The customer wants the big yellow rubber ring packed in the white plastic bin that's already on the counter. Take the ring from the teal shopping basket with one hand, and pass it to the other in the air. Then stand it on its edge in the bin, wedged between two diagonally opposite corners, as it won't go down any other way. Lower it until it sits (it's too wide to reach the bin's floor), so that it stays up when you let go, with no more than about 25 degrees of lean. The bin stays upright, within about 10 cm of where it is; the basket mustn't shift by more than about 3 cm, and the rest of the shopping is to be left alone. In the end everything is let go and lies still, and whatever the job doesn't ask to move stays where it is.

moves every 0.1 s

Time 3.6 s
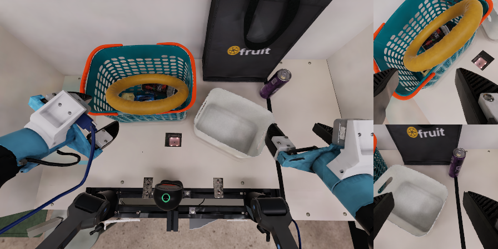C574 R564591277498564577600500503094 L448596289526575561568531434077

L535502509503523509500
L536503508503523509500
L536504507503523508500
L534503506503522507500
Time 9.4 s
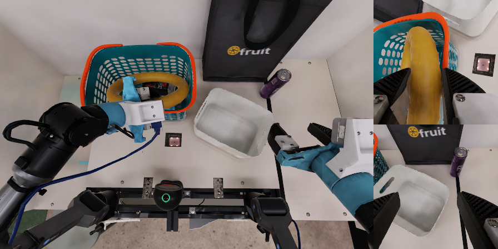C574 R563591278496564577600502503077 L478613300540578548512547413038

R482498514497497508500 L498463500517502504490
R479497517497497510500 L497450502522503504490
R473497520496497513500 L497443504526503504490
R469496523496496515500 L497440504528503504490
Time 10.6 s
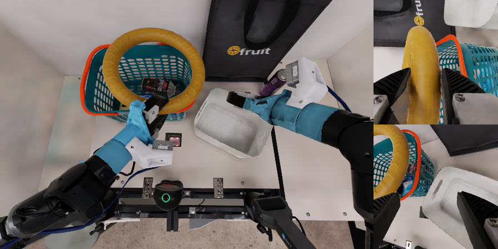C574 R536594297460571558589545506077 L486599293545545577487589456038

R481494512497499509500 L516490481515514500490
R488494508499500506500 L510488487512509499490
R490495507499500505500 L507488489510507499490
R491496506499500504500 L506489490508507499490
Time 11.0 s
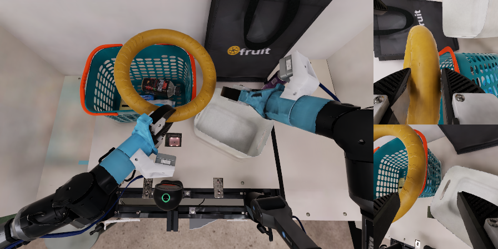C574 R531593300455570555585552505077 L490600288553539575481592466037

R492496506499500504500 L505490490508507499490
R492496506500500504500 L505490491508507499490
R493496505500500504500 L505489491507506499490
R494495505 L503488494507505499490
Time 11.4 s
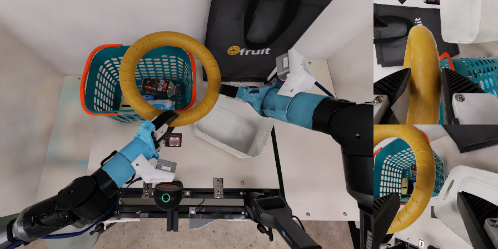C574 R529593301453569554584554504077 L492602285557537573479593470037

R495496504 L503488493506504499490
R495496505500500503500 L503489493506505499490
R495496504 L502489493506504499490
R495496504 L500488496506503499490
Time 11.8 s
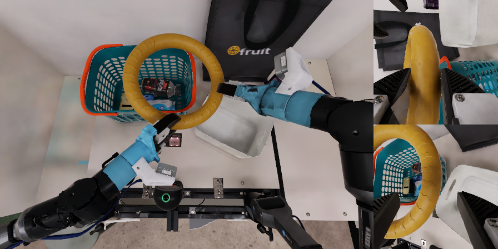C574 R528594301451569553583556503077 L493602283560536572478593471037

R497495503 L500487498506502499490
R498495503 L499486499505502499490
R498495503 L499487499505502498490
R498496503 L499487499505502499490
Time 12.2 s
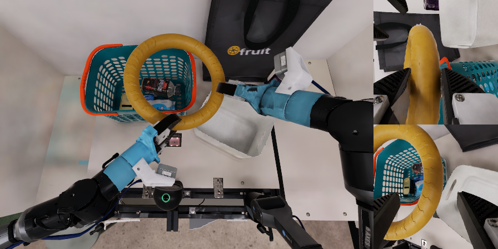C574 R528593301451569553583556503077 L494602283560536571478593472037

R498496503 L498487499505501499490
R498496503 L498487500505501499490
R498496503 L498487500505501499490
R498496503 L497487500505501499490
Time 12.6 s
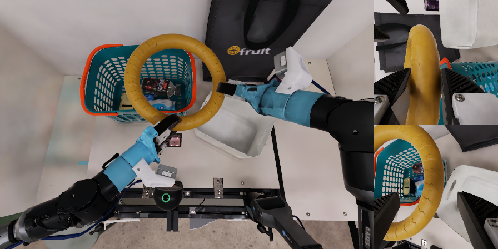C574 R528593301451569553583556503077 L494602283561535571478594473037

R498496503 L497487500504501499490
R498497502 L497487500504501499490
R499498501 L498487501505501499490
L498487501505501499490
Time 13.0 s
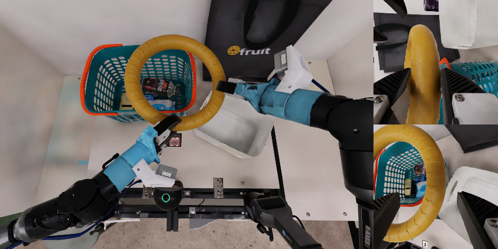C574 R528593302451568554582557504077 L494602283561535571478594472037

L498487500505501499490
L498487500505501499490
L498487501505501499490
L498487501505501499490
L498487501504501499490
L498487500504501499490
L498487500505501499490
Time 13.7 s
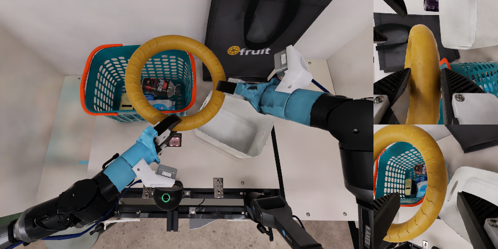C574 R528593302451568554582557504077 L494602283561536571478593472037

L498487500505501499490
L498487501505501499490
L497487501505501499490
L497487501505501499490
L498487500505501499490
L498487500505501499490
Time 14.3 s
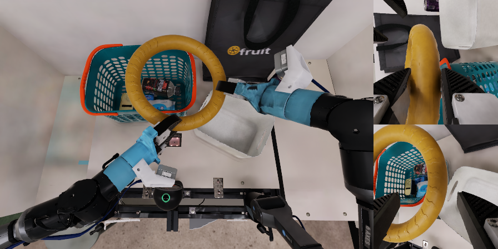C574 R528593302451568554582557504077 L494602283561535571478594472037

L498487500505501499490
L497487501504501499490
L497488501504501499490
L498487500505501499490
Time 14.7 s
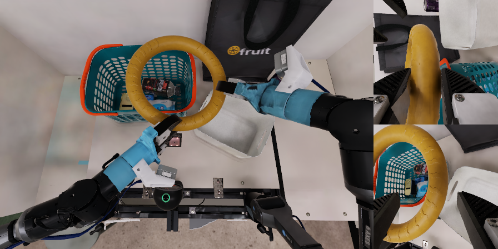C574 R528593302451568554582557504077 L494602282561535571478593472037

L498487500505501499490
L497487501505500499490
L497487501505500499490
L497488501504500499490
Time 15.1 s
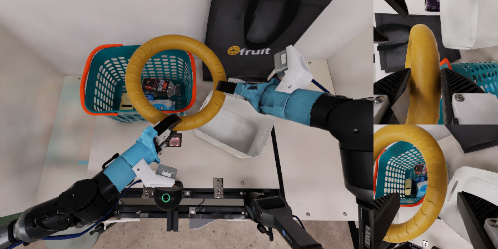C574 R528593302451568554582557504077 L494602283561535571478594473037

L497488501504501500490
L497488501504501500490
L497488501505501500490
L497487501505500499490
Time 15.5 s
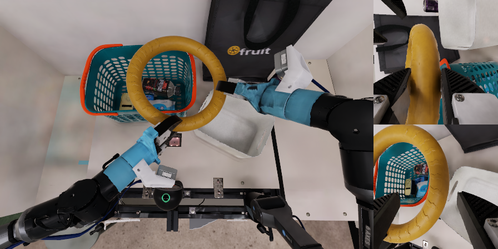C574 R528593302451568554582557504077 L494602282561536571477593473037

L497486501505500498490
L497487501504500499490
L497488501504500499490
L497488501505500499490
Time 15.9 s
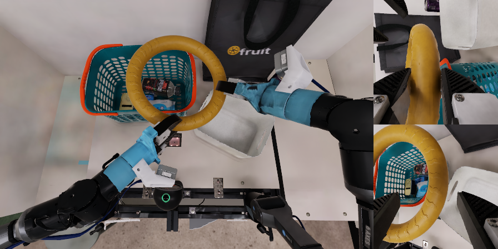C574 R528593302451568554582557504077 L494602283561535571478594473037

L497488501504500499490
L497488501504501500490
L497488501505501500490
L497488501505501500490
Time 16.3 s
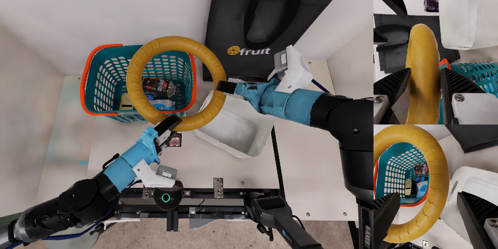C574 R528593302451568554582557504077 L494602282561535571478594473037

L497487501505500499490
L497487501504500499490
R499502502499500500500 L497487501504500499490
R499505505498499500500 L497487501505500499490
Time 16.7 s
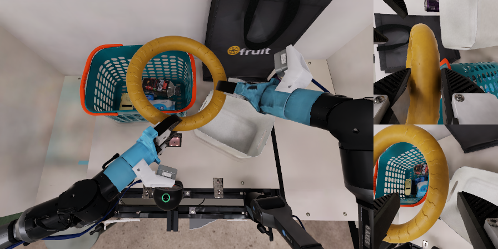C574 R527593302451568554582557504077 L494602282561535571478594473037

R497511510495499500500 L496487502505500499490
R494517514494498500500 L497488501504500499490
R491524517493498500500 L497488501504500500490
R489528519493498499500 L496488501504500500490
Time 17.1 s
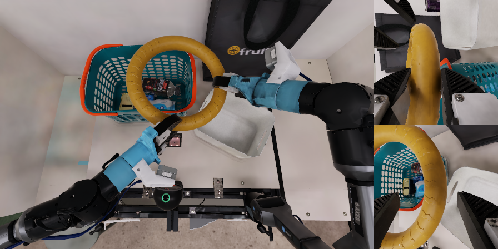C574 R526599307450572548582557500077 L494602283561535571478594473037

R487525518496499499500 L496488501504500500490
R487522515498499499500 L497488501504500499490
R490515510 L497487501505500499490
R494513505 L497487501505501499490
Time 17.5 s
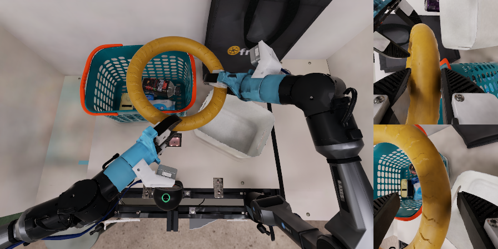C574 R521604312449572546582557500077 L494602283561535571478594472037

R498510502499500499460 L497487501505501500490
R501507500498500499460 L497488501505501500490
R502506499498500499460 L497488501504501499490
R500504497499500500460 L498488501504501499490
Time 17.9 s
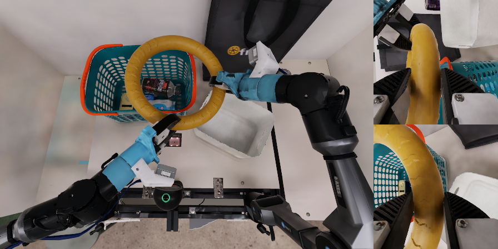C574 R522606313450573546583556499035 L493602283560535572479594472037

R498502496499499500466 L499489500504501500490
R498501496499499500466 L500489499504501500490
R498501496499499500466 L499488500504501499490
R498501496 L499488500504501499490
R498501496 L499488500505501500490
R498501496 L499488500505501500540
R498501496 L499488500505501500540
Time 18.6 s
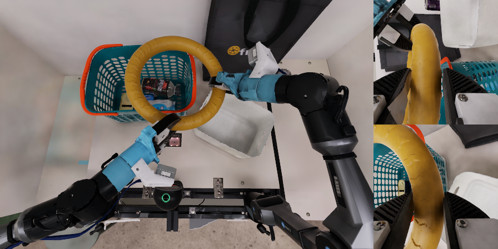C574 R521607313450574545583556499035 L493601283561535572478594473052

R498501497 L499489500504501500534
L499490500503501499514
R501497502 L499490500503501499500
R501496502 L498491500
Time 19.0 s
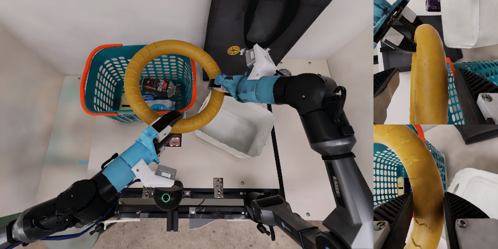C574 R521608312450575544583556499035 L494601283561534571477594476075

R501497502 L497492500
R501496502 L497492501
R501496502 L495491498
R501496502 L492490494
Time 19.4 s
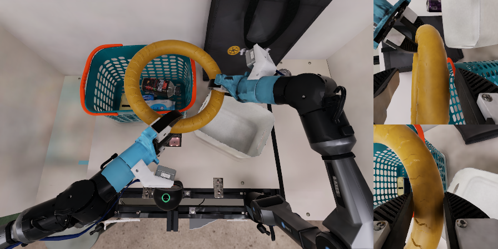C574 R521608312450575544583556499035 L494600282562533571477594476075

R502495502503500500490 L485486486
R503494502504499500490 L478485480
R505491502506497499490 L471485475
R506488502508496498490 L467486473
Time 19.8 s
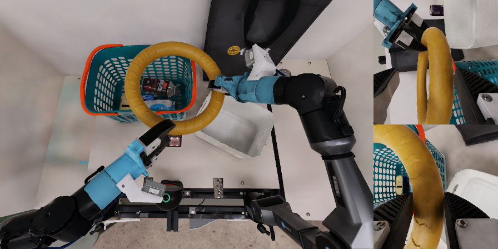C574 R521608312450575544584555503035 L490596275564531570478595478075

R505487502507497499490 L473490482500497500500
R507483501510495498490 L474491488500496500500
R509479501513493497490 L476490490501496499500
R512474501517490495490 L479489492501497499500
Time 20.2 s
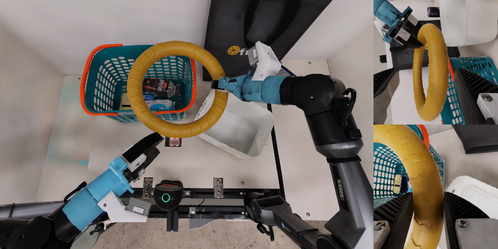C574 R523605312449572547585550515035 L483594267564533570476594477075

R513472500519488493490 L482489497501496498500
R513472499520488492490 L487491502501496498500
R512471499520488492490 L491492504501497498500
R512470498520488492490 L493493505501497498500
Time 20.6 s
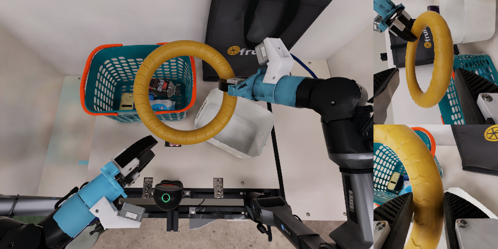C574 R528599312448567553585536537035 L481593265563533570476594477075

R512471498520488491490 L494493505501497498500
R511471497520489491490 L494493505501498498500
R511471496520489491490 L494493505501498498500
R511471496520490490490 L495493505502498498500
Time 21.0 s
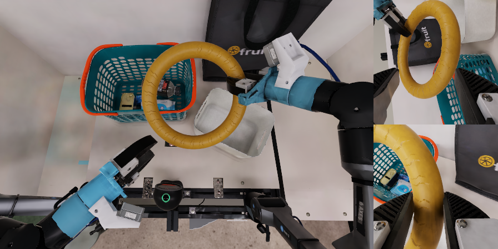C574 R531593312448563558582520553035 L480593265563533570477594477075

R510471496520490490490 L496493504
R510471495520490490490 L496493504
R510472494520491490490 L495494504
R509472494519491489490 L495494504
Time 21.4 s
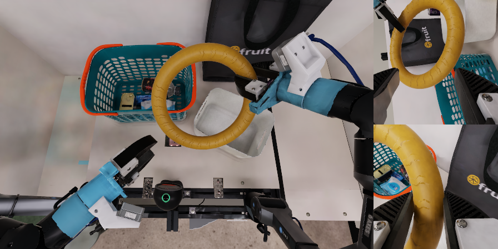C574 R535586310447556564574494566035 L480593265563533571477594477075

R508473494519491489490 L495494504
R508474493519492488490 L495494505
R508474493519492488490 L495495505501497499500
R508474492519492488490 L495494505501497499500
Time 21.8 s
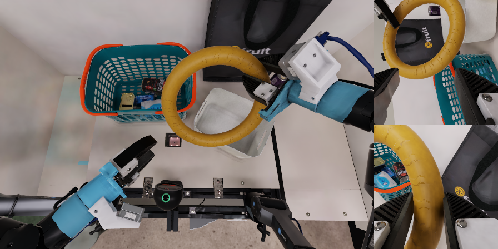C574 R538580309448551569564470571035 L480593265563533570477595477075

R508474492519492487490 L494494505501497499500
R507475492519493487490 L494494505501498498500
R506475491519493487490 L494494505501498498500
R506475491519494486490 L495495504
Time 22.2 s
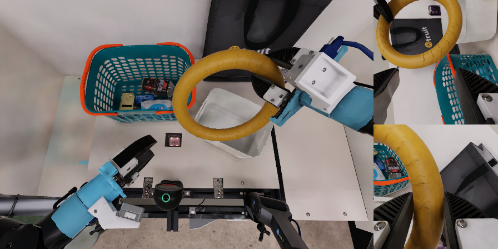C574 R540574307448545573550447568035 L480592266563533571477595477075

R505475491519494486490 L496495504
R505476491518494486490 L496495504
R505476491518494486490 L496495504
R504477490518494485490 L496495504
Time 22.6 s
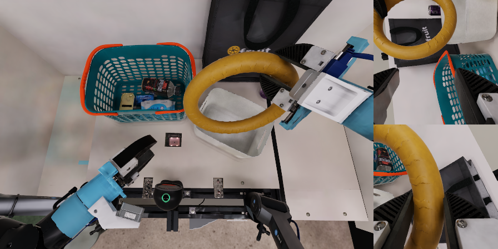C574 R542570305449540576537430561035 L480592266563533571477595477075

R503478490518495484490 L496495504
R500487491516496483490 L496495504
R498495492514497483490 L496495503
R496508495510498483490 L496495503
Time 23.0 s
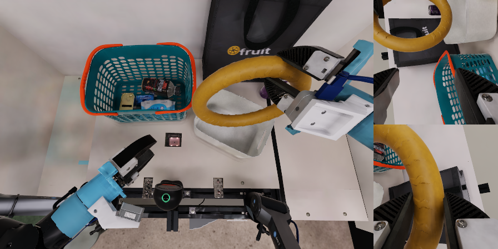C574 R542567301451537579515414549035 L480592266563532571477595477075

R495518497507500483490 L496496503
R499515500505501488490 L496496504
R500513501505502490490 L496496504
R499510502505502492490 L496496504
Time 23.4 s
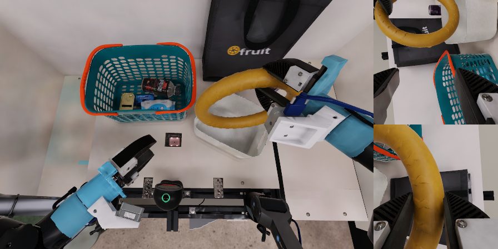C574 R539574300455541579500412547035 L480592266563532571477595477075

R497509501505502492490 L497496503
R499507501504503494490 L497496503
R500503501504503495490 L496496503
R500501502505503496490 L497496503
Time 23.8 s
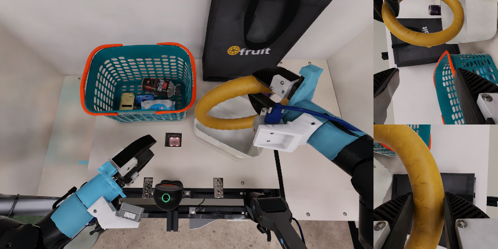C574 R537579300457544579492411545035 L480592266563532571477595477075

R500499502505502497490 L496496503
R500499502505502497490 L496496504
R502496502504502499490 L496496504
R502495502504502499490 L497496503
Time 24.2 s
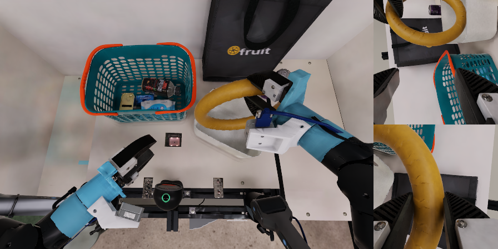C574 R535582299459545579488411544035 L480592266563532571477595477075

R502495502505502499490 L497496503
R502494502505502499490 L497496503
R503492502504502500490 L496496503
R504491502504503501490 L497496503
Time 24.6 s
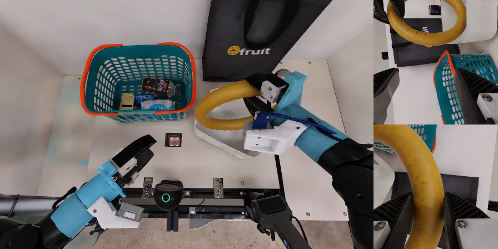C574 R535583299459545579486411544035 L480592266563532571477595477075

R504490502504502501490 L496496504
R504490502504502501490 L496496504
R504490502504502501490 L497496503
R503490502504502501490 L497496503
R503490502504502501490 L497496503
